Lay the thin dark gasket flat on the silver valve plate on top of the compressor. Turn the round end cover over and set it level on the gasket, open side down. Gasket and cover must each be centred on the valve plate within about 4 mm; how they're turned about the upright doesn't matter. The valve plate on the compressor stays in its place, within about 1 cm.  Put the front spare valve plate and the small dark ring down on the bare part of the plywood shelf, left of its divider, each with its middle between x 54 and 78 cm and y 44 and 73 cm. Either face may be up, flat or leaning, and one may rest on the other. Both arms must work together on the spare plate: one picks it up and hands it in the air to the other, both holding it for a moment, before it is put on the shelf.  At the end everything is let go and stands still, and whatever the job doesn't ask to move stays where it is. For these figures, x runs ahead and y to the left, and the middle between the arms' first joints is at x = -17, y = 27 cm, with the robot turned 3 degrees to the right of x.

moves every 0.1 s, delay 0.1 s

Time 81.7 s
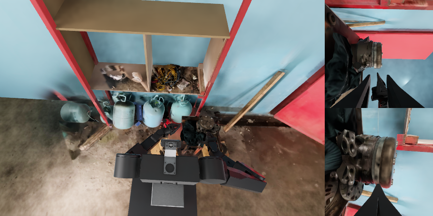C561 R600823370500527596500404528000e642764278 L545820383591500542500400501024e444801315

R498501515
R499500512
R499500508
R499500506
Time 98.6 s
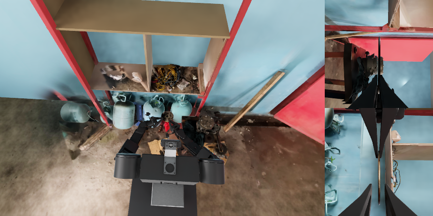C561 R522825395443501582499400501019e602795306 L511824401591500542499400500003e435798316

hold
R507501491
R513500483
R522500478495503504500
R531505475488507508500 L498500500
R531502483483510512507 L498500500
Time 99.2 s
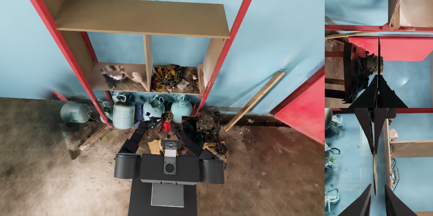C561 R528825390447503585506400508019e606795302 L511824401591500542499400501003e435798316

R529495493481513516507
R527490499481514516507
R526493498481513516500
R527495499482514516506
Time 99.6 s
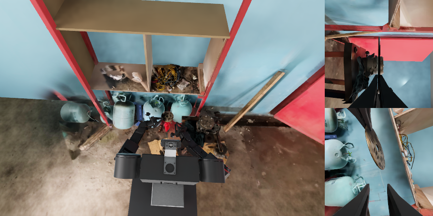C561 R538824390461519590534412533028e610795294 L511824401591500542499400501003e435798316

R527499501482515516505
R525502504482515517507
R523505506483516517505
R520508509484518517505
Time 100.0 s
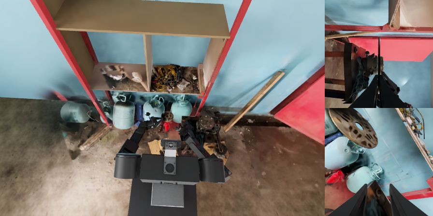C561 R548825392474534590559431543034e610795291 L511824401591500542499400501003e435798316

R514511510484519518500
R513516512485519518500
R517520515485520517500
R519524518484522516505
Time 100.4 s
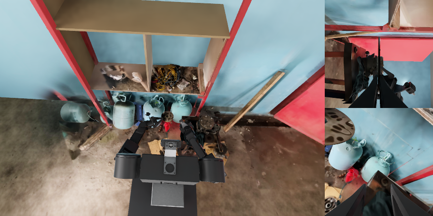C561 R554830397488552585586464535037e601799292 L511824401591500542499400501003e435798316

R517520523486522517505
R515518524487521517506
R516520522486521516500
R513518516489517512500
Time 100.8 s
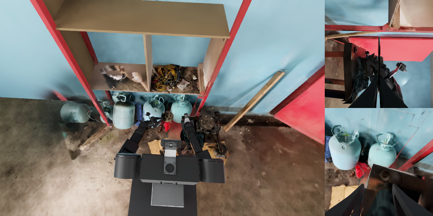C561 R559837405498566575599491511044e591802297 L511824401591500542499400501003e435798316

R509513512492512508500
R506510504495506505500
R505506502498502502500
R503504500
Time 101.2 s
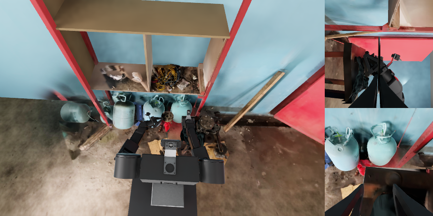C561 R561839408500571571600499501044e586803301 L511824401591500542499400501003e435798316

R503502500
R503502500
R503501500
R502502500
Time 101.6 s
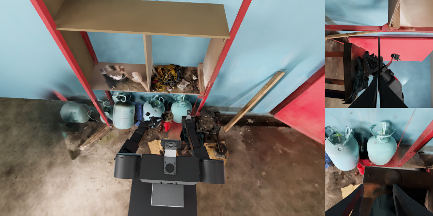C561 R561840408500571570600499501044e586803301 L511824401591500542499400501003e435798316

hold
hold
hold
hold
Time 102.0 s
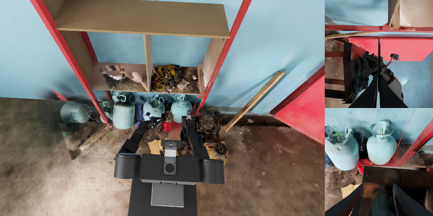C561 R562840408500571570600499500044e585803301 L511824401591500542499400501003e435798316

R502500495500505500500
R504501490500510500500
R502503480500517500506
R501506470500523501506
R498511465499524502508
